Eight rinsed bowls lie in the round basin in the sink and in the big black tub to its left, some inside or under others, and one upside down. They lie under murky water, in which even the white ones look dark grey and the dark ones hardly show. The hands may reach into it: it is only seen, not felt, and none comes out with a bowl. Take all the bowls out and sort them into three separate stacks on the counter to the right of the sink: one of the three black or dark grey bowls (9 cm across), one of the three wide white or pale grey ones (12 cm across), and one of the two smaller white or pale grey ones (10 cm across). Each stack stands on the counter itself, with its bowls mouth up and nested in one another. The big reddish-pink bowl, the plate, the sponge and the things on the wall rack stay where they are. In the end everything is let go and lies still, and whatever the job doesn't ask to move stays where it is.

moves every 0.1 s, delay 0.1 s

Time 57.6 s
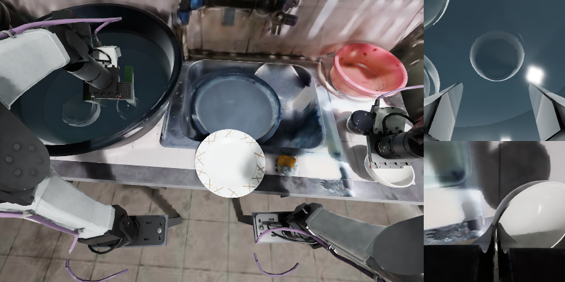C567 R620618287531592525595470492002 L431616337501594533600499501087

R499500508506497500499
R498500507506497500499
R498500507505497500499
R497500507505497500499
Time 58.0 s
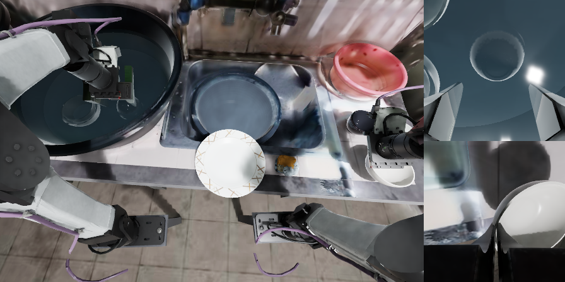C567 R621618287531591526595470492002 L431616337501594533600499501087

R497500507505498500499
R497500507505498500499
R497500507505498500499
R497500507505498500499
R497500507505498500499
R497499506504498500499
R498497505504498499499
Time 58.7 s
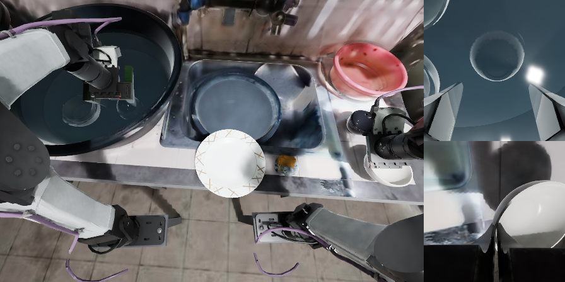C567 R620619288530591527595471493002 L431616337501594533600499501087

R499496504503499499499
R499496503503499499499
R500495503
R500495502
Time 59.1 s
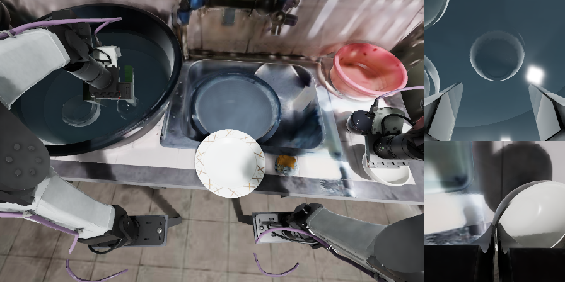C567 R620619288529591529596471493002 L431616337501594533600499501087

R500495502
R500495501
R500495501
R500495501
R500495501
R500495501
R500495501
R500496501
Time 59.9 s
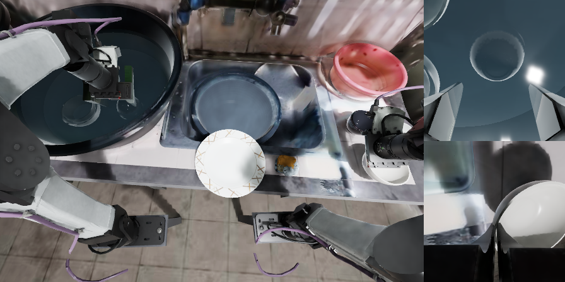C567 R620618289530591530595471493002 L431616337501594533600499501087

hold
hold
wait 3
R500504502501500501499 L501511502
R500508505502500502499 L501521505499499500500
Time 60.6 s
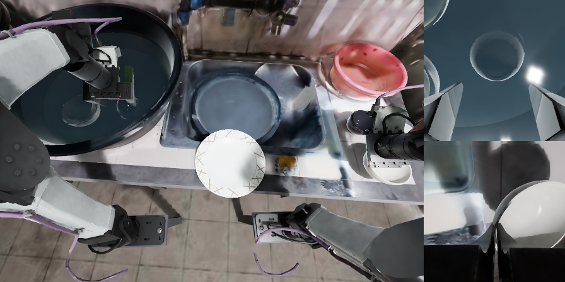C567 R620618289530590531595471493002 L431616337501594533600499501087

R500515505502500502499 L501531509
R500521505502500503499 L500538514
R500522503 L500538513
R501520503 L499532511
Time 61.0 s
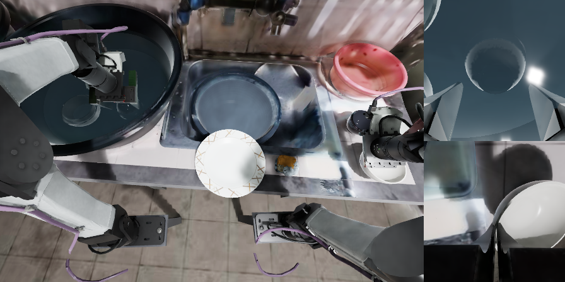C567 R619621290529590533596472493002 L431623339501595532600499501087

R502512502 L499519509
R503508502 L498512508
R502506501500501501525 L499510505500499501460
R501506500499502501525 L499511503499499501460
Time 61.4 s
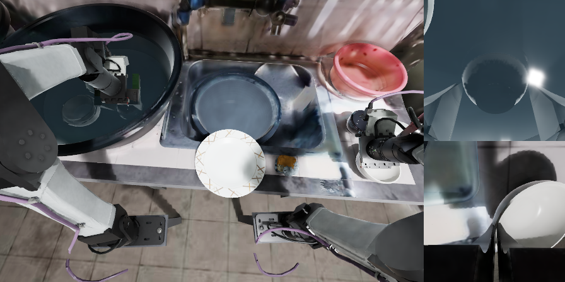C567 R620623291529589535596472493004 L431626341500594533600499501082

R500507499499502502519 L500511501498499500460
R499508497498502503500 L500511501498499500460
R498508497498501503500 L500511501498499500460
R498508496498501503500 L500511501
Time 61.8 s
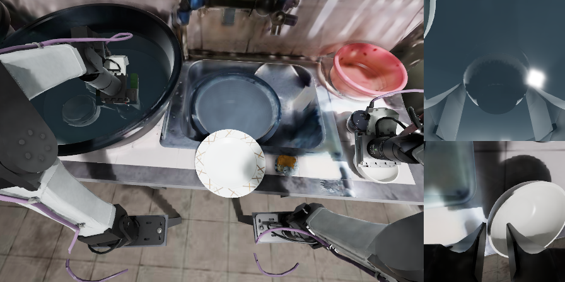C567 R620623292530588536595470493026 L431626341500594534600499501077

R497509496498502503500 L500511501
R497509496498502503500 L500511501
R497508497498501503500 L500511501
R497500495497501503500 L500511501
R496493494497501502500 L500511501
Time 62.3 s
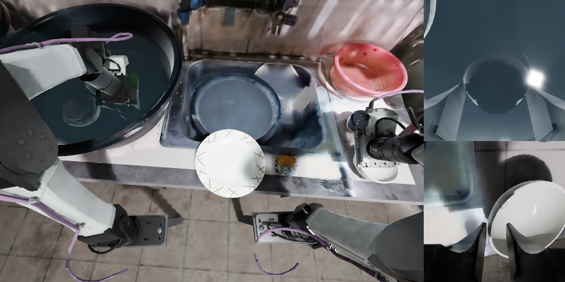C567 R620623291530588536595470493026 L431626341500594534600499502077

R493479491497502502500 L500497502
R491465489498502502500 L499484502499500500490
R486463490499503503500 L502470500500501498490
R479471489498504505500 L505456497501501496490
